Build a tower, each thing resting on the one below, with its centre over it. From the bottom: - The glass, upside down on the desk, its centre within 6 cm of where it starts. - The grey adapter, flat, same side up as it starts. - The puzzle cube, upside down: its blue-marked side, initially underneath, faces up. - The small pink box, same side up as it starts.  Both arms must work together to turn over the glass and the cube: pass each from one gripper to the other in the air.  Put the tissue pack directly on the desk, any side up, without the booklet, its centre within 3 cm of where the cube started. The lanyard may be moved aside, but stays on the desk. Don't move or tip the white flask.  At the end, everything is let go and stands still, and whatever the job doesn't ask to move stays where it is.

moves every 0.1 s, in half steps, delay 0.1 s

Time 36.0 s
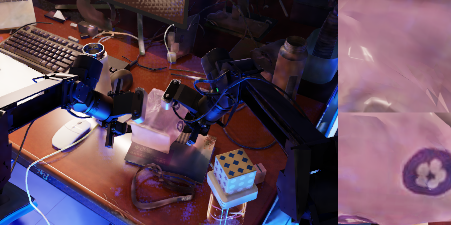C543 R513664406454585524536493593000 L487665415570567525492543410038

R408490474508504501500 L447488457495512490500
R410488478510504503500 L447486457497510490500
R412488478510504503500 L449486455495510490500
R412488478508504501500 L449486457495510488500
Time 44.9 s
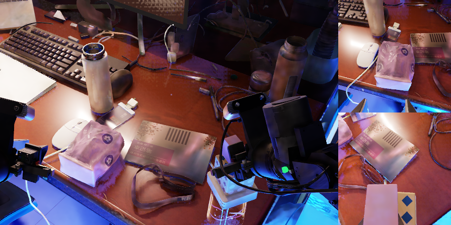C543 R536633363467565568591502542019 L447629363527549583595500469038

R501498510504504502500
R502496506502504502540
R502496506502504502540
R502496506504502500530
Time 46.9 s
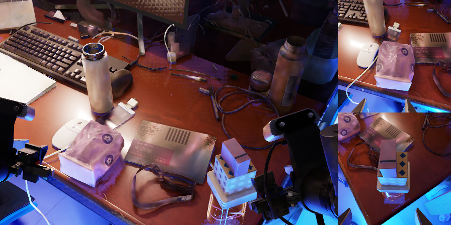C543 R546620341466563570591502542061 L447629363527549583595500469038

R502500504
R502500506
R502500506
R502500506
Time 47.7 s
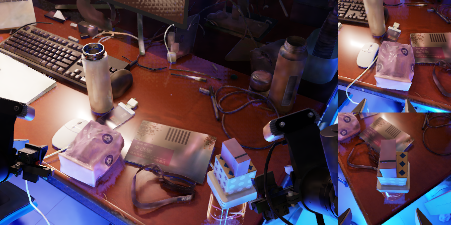C543 R546620341466563570591502542061 L447629363527549583595500469038

R502500504
R502500504
R502500506
R502500506
R502500506
R504500506
R504498506
R502500506
done
